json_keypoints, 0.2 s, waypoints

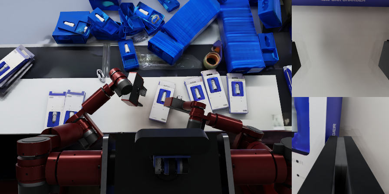R 320 -79 27, 24 31 -92, -20 -91 -36, 0. L 368 84 40, -10 -39 -91, -97 25 0, 78. Camera -16 48 1285, 29 1 -96, -1 -100 -1
{"right": {"points": [291.6, -116.8, 137.2, 321.9, -70.0, 30.4, 317.9, -88.3, 23.2]}, "left": {"points": [380.4, 131.2, 150.2, 320.6, 96.7, 40.5, 415.3, 71.9, 40.3]}}

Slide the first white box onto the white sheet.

{"right": {"points": [290.9, -118.4, 133.7, 322.1, -67.5, 29.2, 318.6, -85.5, 21.3]}, "left": {"points": [378.6, 129.1, 147.1, 318.6, 94.4, 37.6, 413.3, 69.9, 37.2]}}
